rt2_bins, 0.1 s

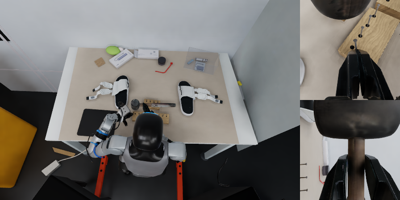R 278 50 136, 84 53 13, -11 -6 99, 20. L 243 126 56, 52 -63 -58, -79 -62 -3, 1. Camera -175 -16 1037, 48 3 -88, 10 -99 2

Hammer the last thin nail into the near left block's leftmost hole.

0 128 128 128 128 128 128 255 129 126 127 120 119 128 255
